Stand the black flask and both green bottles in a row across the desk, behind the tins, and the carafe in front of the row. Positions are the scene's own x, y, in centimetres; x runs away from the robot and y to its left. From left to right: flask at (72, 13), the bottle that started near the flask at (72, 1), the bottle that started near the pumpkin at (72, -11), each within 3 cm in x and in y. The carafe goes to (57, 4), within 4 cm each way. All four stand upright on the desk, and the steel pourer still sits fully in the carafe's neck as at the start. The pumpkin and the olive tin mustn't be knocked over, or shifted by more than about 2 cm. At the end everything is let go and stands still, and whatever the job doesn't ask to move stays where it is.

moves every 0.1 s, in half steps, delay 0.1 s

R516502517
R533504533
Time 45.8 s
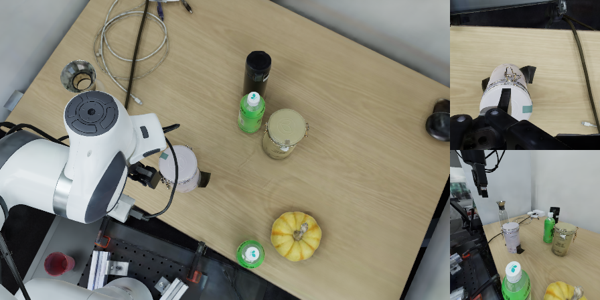C575 R452730298492600496410495544089e426639187

R553506556502498498500
R571506572
R579506579
R586508583496496498500
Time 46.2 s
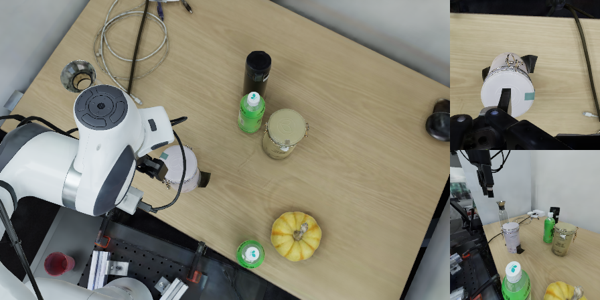C575 R456731304493600499410494544089e428637193

R588510587496496496500
R586510587496496496500
R586510587498496496500
R586510587
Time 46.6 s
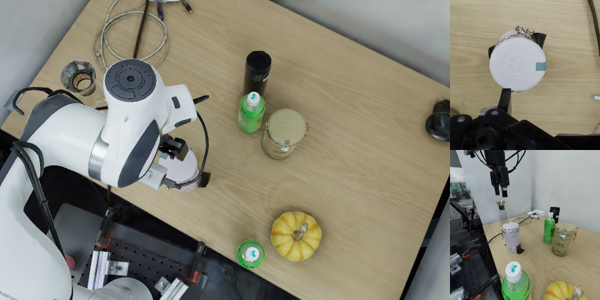C575 R466732314494600498410495543089e432631206

R586508585
R588508585498496496500
R588510587498496496500
R586510585498494496500
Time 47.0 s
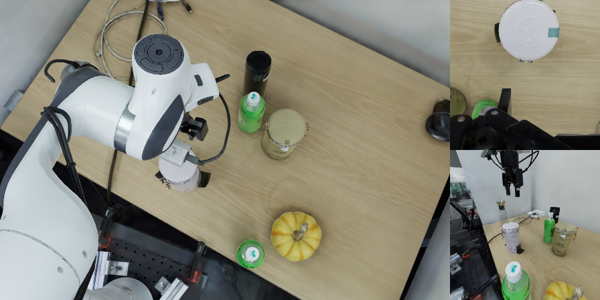C575 R476733325494600499410495543089e438628219

R588510587500494496500
R588510587500496496500
R588510585499496494500
R588510587499496494500
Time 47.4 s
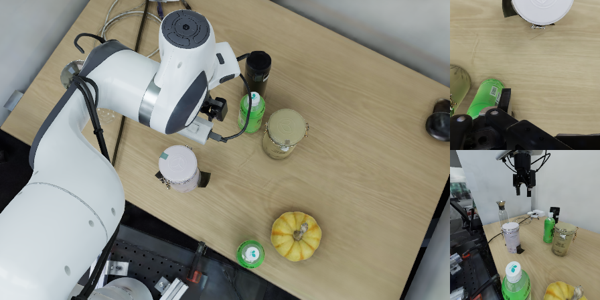C575 R486734335495600499409496541089e443627232

R588510589499496494500
R588510587500496496500
R590510586500496496500
R590510586500494496500
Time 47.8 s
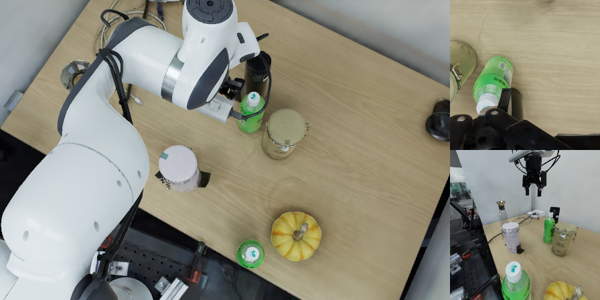C575 R495735345497600499409497541089e448629243

R588510585500494496500
R586510585500494496500
R586512585498496496500
R583512581
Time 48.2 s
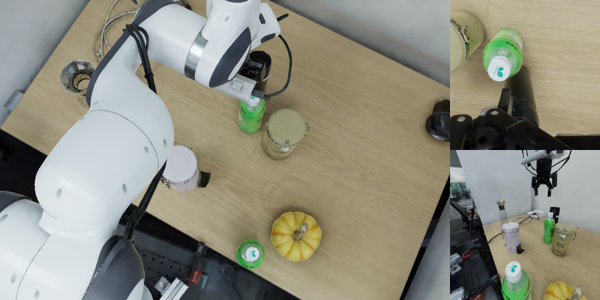C575 R506736356498600501408498539089e454633254

R563508559
R557510549496496498500
R550510542
R546508538
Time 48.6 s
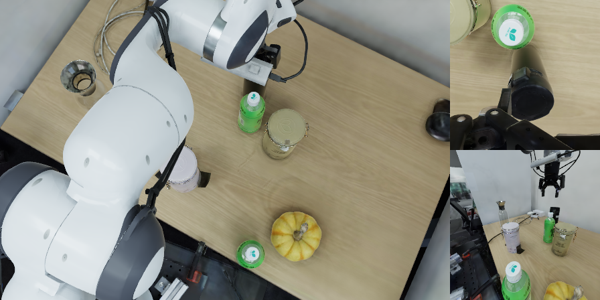C575 R514738365499600501408499539089e458637263

R543508532
R536510527
R532512521
R528512518
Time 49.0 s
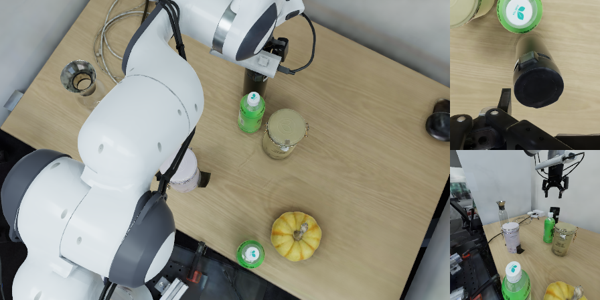C575 R518740369500600501408500538089e461640268

R523510516
R523510514
R523508514
R521506512
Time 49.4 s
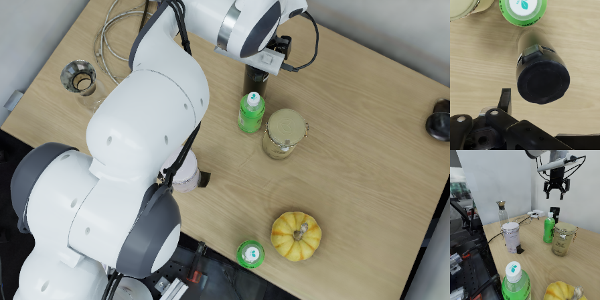C575 R520743371500600501408500538089e462642270

R517502509
R514500505
R512498503
R512496503
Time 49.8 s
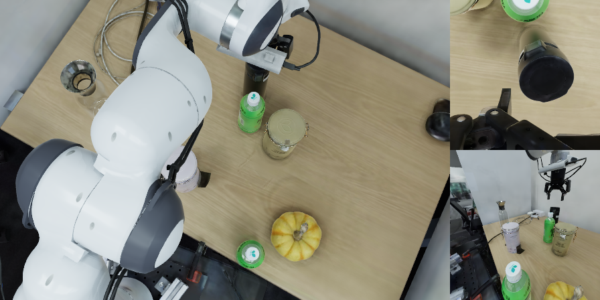C575 R521744372500600501408500538089e463643272

R512496501
R510496501
R510496501
R510496501
R510496501
R510496501
R510496501
R510498501
R508500501
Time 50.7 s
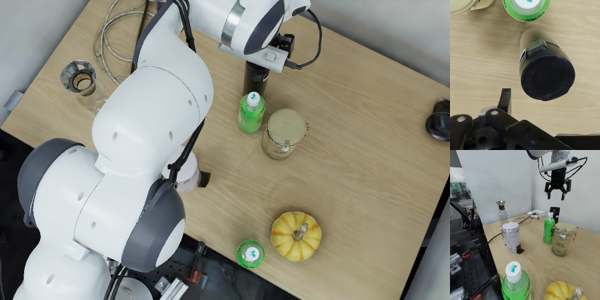C575 R521743372500600500407500538089e464644272

R504500502
hold
hold
hold
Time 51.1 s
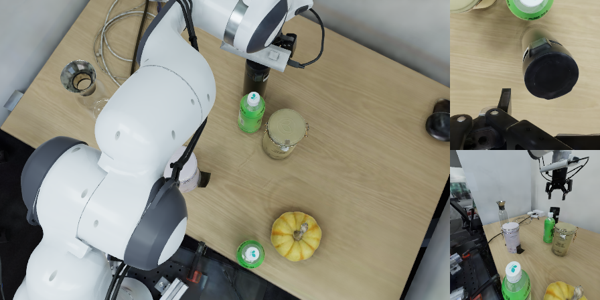C575 R522743373500600500407500538089e464644273

hold
R499520494
R501542490
R501570488
R503592490
R503586494
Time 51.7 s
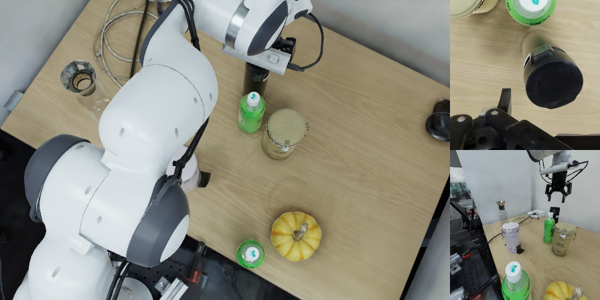C575 R522748371499600498407500537089e465646274

R502580498506500497500
R500570502506500497500
R498554502506500497500
R498544502506500497500
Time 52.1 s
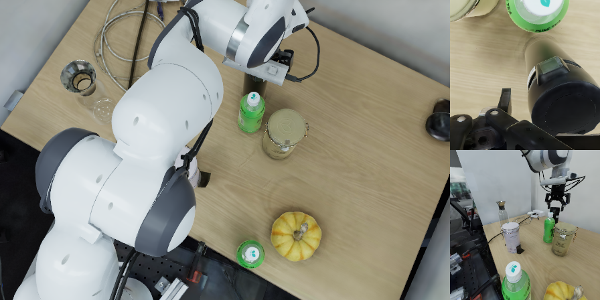C575 R523760370499600497407500537089e467649277

R498532504508500497500
R498522504508500497500
R496514502508500497460
R496508502506500497460
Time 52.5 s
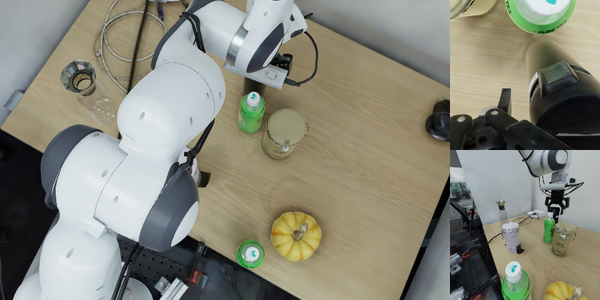C575 R523765371499600497407500537087e467650278

R496506502506500497460
R496504502506500497460
R496504502506500497460
R496504502506500497460
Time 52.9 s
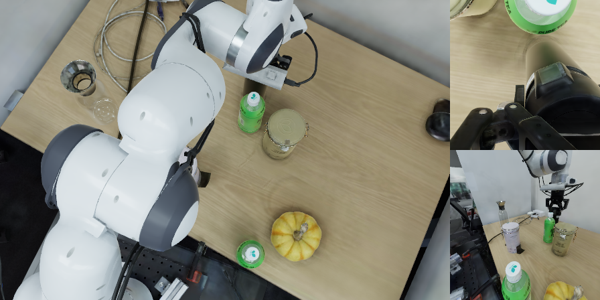C575 R523765371499600497407500537067e467650278

R496504502506500497460
R496504502506500497490
R496504500506500497490
R494504499
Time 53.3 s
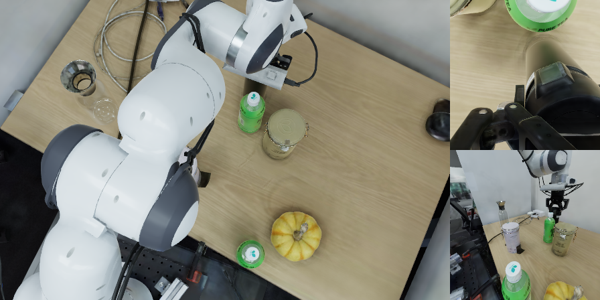C575 R523765371500600498407501537067e467650278

R494504497
R496486500
R497468506
R497446510
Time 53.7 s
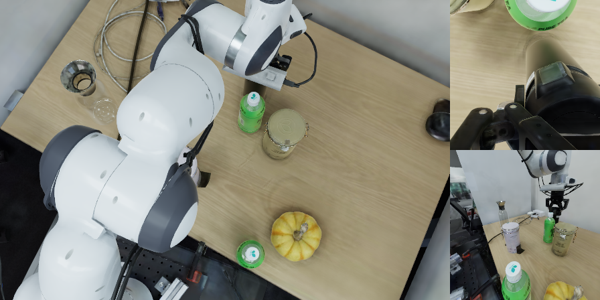C575 R523765371500600499407501537067e467650278

R499424516
R499428512
R496442504
R494460499
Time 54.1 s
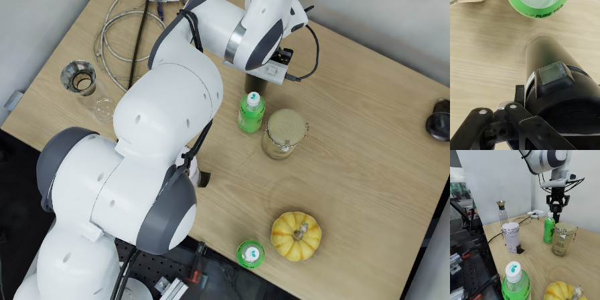C575 R524760374501600501407501537067e467649277

R493474495
R493478495
R495478494
R495478494
R495478494
R495478494
R495478494
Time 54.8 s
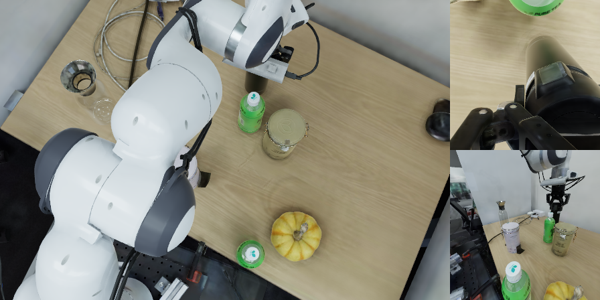C575 R524758374501600501407501536067e466648277

R496480496
R498484498
R498490498
R498496498
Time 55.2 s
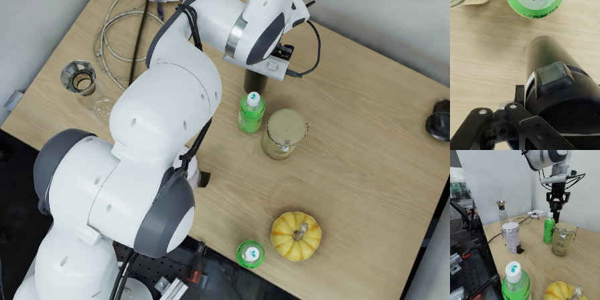C575 R523756373500600500407500536067e466648276

hold
hold
R479498514
R460498528
R438498546
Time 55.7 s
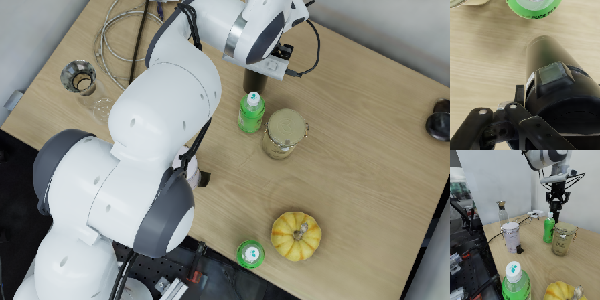C575 R522756374500600500407500536067e466648276

R427500555
R425502559
R429506560
R433508562
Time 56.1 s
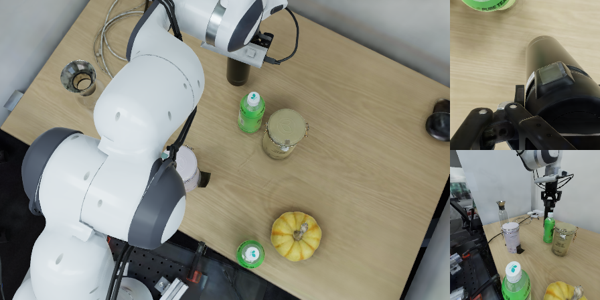C575 R510754381499600500407499536067e463648278

R437512562
R437514564
R438516566
R439516564
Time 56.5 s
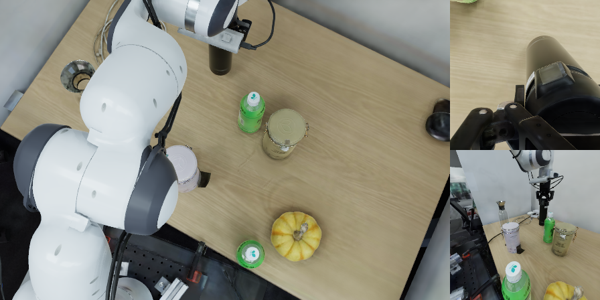C575 R498754389499600500407499536067e459650281

R460514550
R473528540
R485538533
R489546529
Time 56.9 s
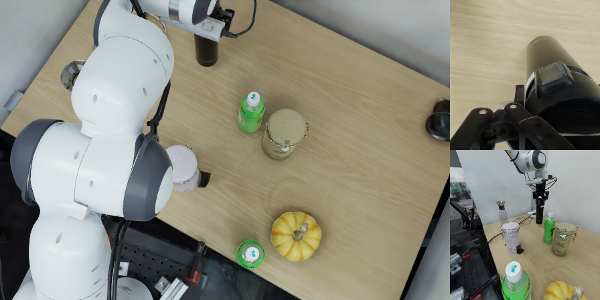C575 R490755395499600500407499536067e457653285

R492540525
R498540522
R502536520
R506530518
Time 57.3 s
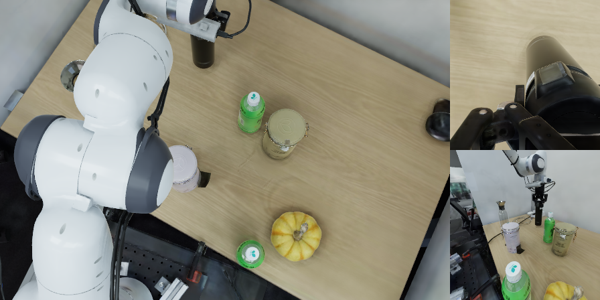C575 R487760396499600498407500536067e457655287

R505528516
R505528514
R505524516506502497490
R503524512506502497490
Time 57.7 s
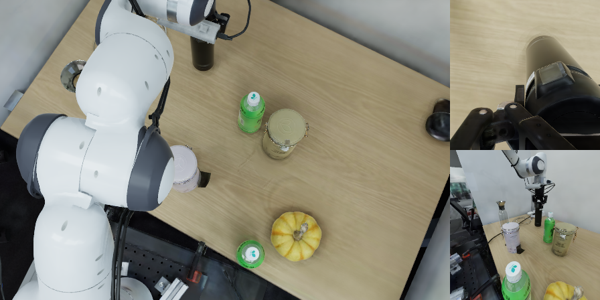C575 R487762396499600497407500536067e457656288

R501524506506502497490
R498526502506502497490
R498524502
R498520502
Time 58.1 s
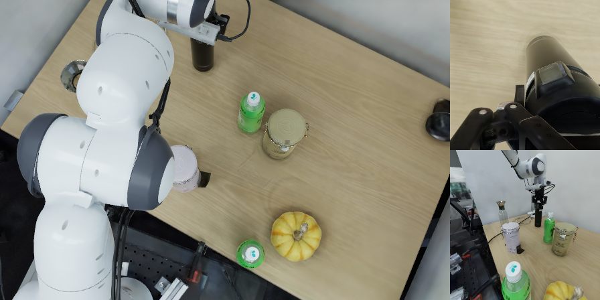C575 R487764396499600498407500536067e457656288

R500514504
R501512506
R501510506
R501510506
R501510506
R501510506
R503510506
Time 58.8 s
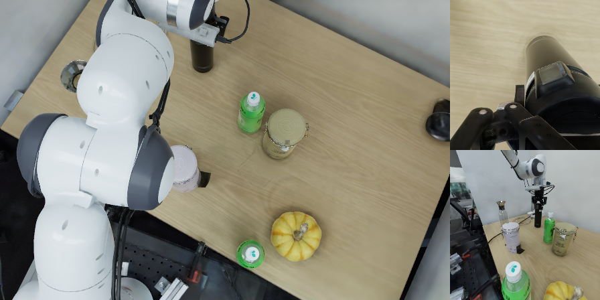C575 R487765395499600498407500537067e457656288

R502510504
R502506500
R502506498
R502506498
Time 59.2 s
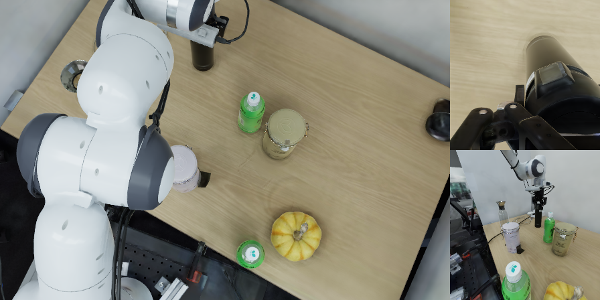C575 R487765396499600499407499537067e457656288

R502506498
R502506498
R502506498
R502506498
R502506498
R502506498
R502506498
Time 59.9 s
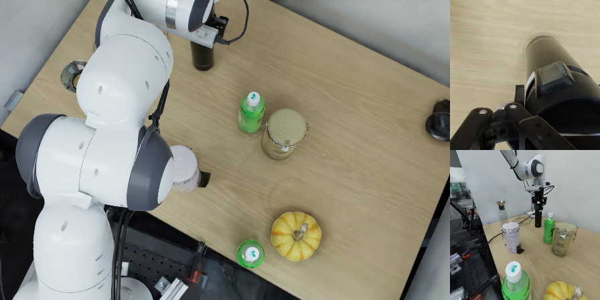C575 R487765396500600500407500537067e457656288

R502506498
R502506498498500500522
R502506498498500500522
R502506498498500500522
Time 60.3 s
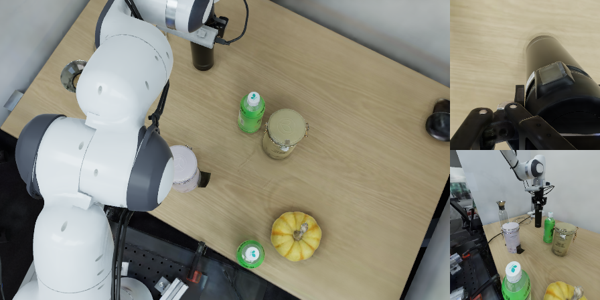C575 R487765396500600500407500537071e457656288

R502504500500500500514
R502500504500500500505
hold
hold
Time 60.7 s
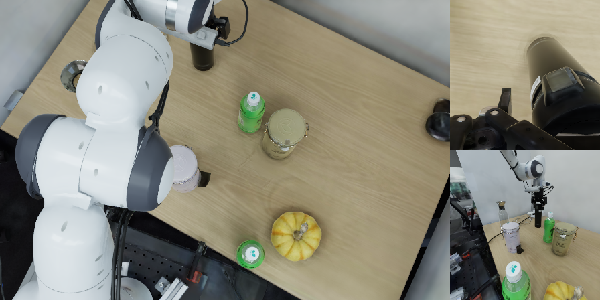C575 R487766396500600500407500537089e457656288

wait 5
R500472502
R500448502
R500412498
R497384492
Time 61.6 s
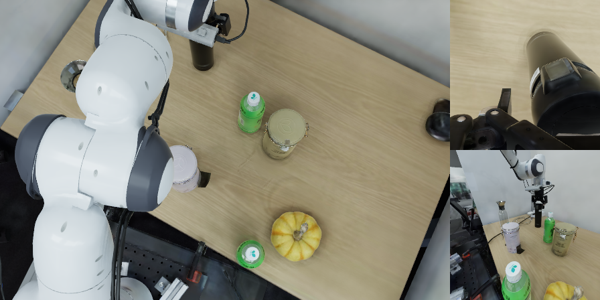C575 R487763397500600501407500537089e457655287

R506376475
R514380459
R529414437494502501500
R541446420494502501500
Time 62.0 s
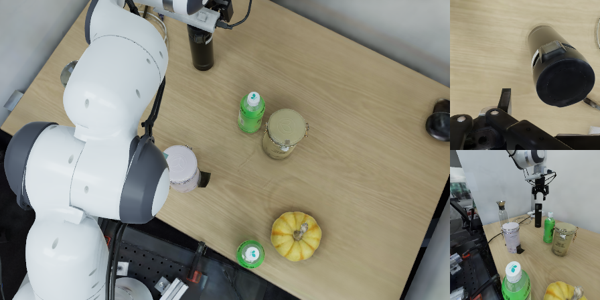C575 R489745396501600502408500538089e457650283

R548480405494502503492
R549500395494500503492
R547506393496500502495
R545506398
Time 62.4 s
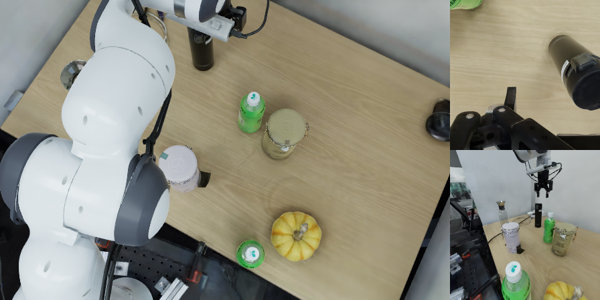C575 R498741386501600500409501541081e457645276

R544504402500500502500
R542502404
R542502404502500502492
R542504406504502502492
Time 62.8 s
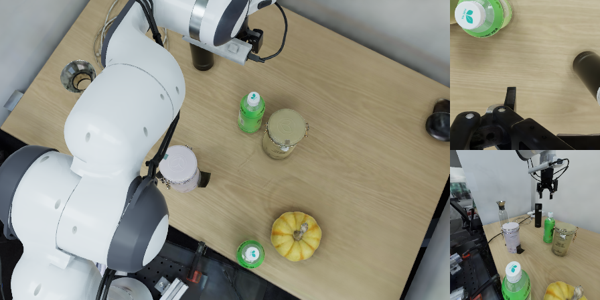C575 R506742373501600498410502543079e458641269

R540504408504502504495
R524504430
R519508440
R514512449504498504500
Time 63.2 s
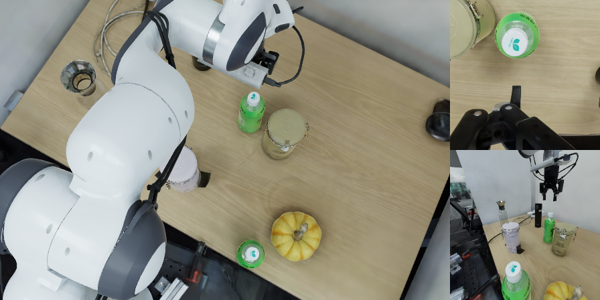C575 R514742362502600498411502545072e458637263

R512514453504498504500
R510514459504498504500
R507514465504498504500
R504514472504498504500
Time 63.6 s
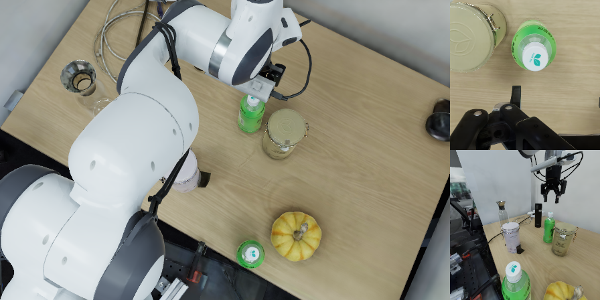C575 R517744356502600498411503546072e458636261

R500514476504498504500
R500514480504496504500
R500512480504496504500
R500512480504498504500
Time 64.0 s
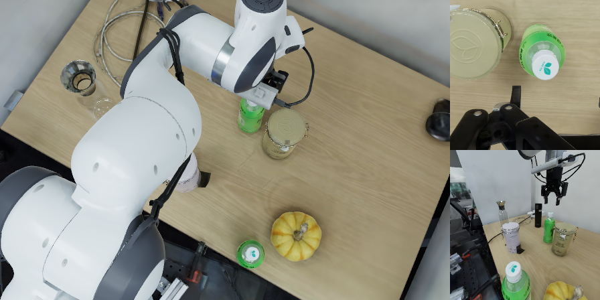C575 R519746353502600497411503546072e459636260

R500510482504498504500
R499506486506498503500
R495504490506496503500
R493502493504496504500
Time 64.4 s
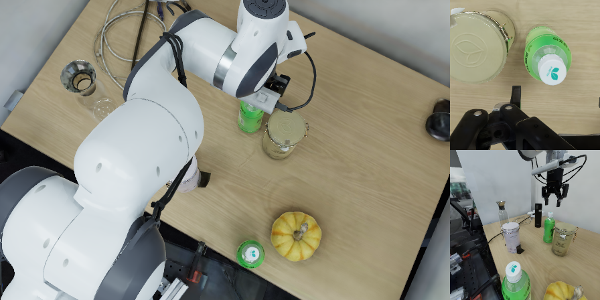C575 R520748352502600497411503546072e459636260

R491500493504498504500
R491500493504498504500
R491500493504498504500
R491500493504498504500
R491500493504498504500
R491500493504498504500
R493500493504498504500
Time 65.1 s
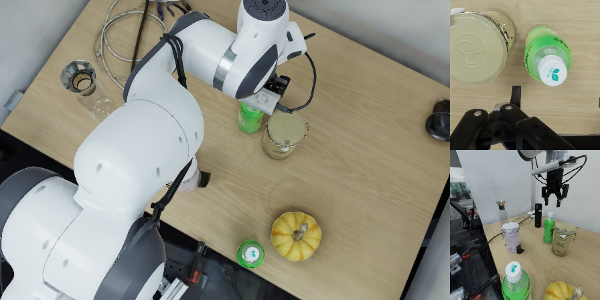C575 R520748352502600498411502546072e459636260

R495498494
R498498498
hold
hold
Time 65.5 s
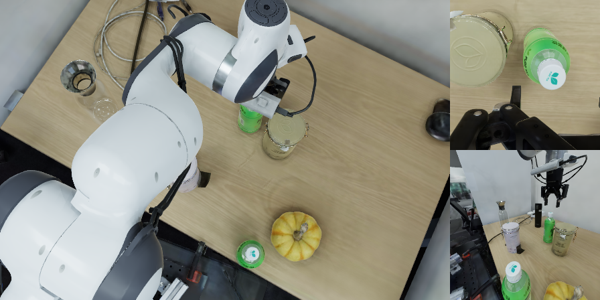C575 R519747351500600499411501545072e458635258

hold
hold
hold
R500524498
R501544492
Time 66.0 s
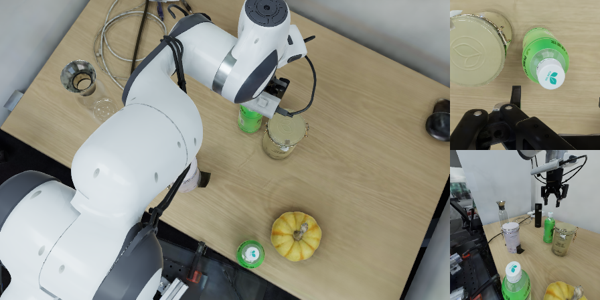C575 R519748351500600500411500545072e458635258

R503564490
R505574493
R506568499
R506556503
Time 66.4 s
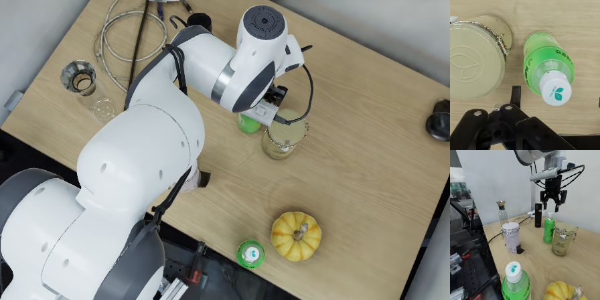C575 R519755349500600500411500545072e459636259

R507542505
R507530507
R505518508500500500460
R505512506500500500460
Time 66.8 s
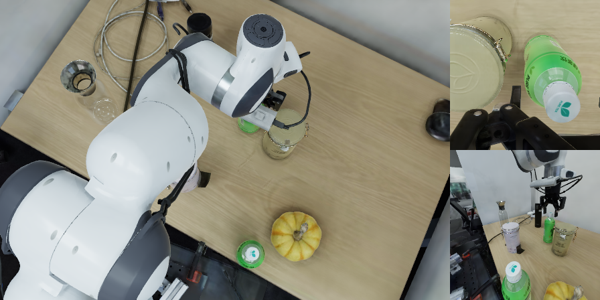C575 R519760349500600500411500545071e460637262

R505510506500500500460
R505508506498500500460
R505508506498500500460
R505508506498500500461
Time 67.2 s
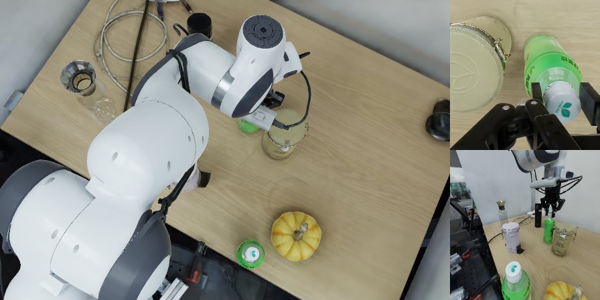C575 R519761349500600500411500545035e460637262

R505508506498500500470
R505508506498500500471
R505508506498500500471
R505508506
R505508506
R504508504
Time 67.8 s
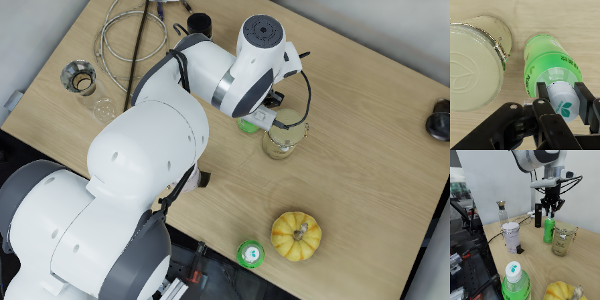C575 R519761349500600500411500545030e460637262

R502508504
R498490504
R494472505
R489450507
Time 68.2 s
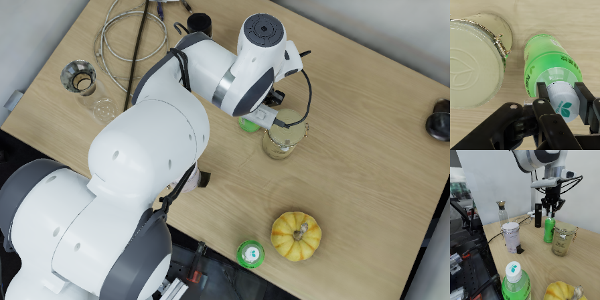C575 R520760350501600501411500545030e460637263

R483430508
R482436502
R484448495
R485464489
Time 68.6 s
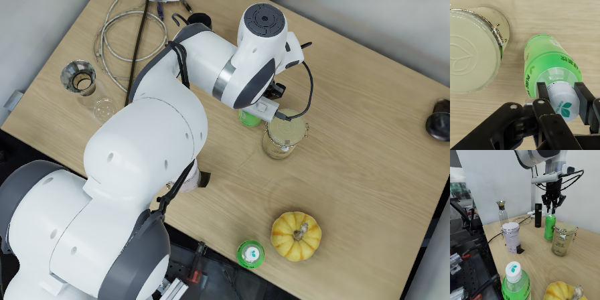C575 R519755352500600501410500544030e460637262

R487476487
R487480487
R489480487
R491480489
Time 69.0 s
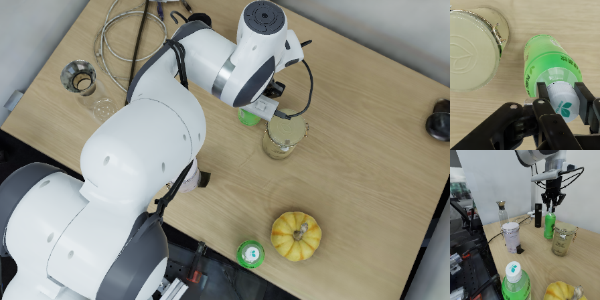C575 R519754352500600500410500545030e459636261

R493482491
R495488492
R497492492
R497494492
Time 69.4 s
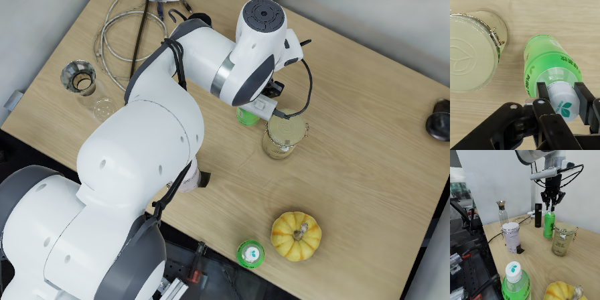C575 R518752352500600500411500545030e459636260

R497494492
R497494492
R497494492
R497494494
R497494494
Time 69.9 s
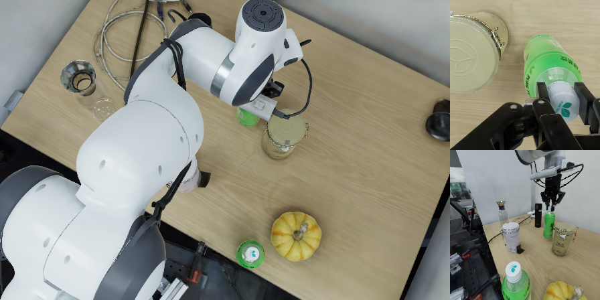C575 R518752351500600500411500545030e459636260

R498496496
R498500496
R498502496
R498502496
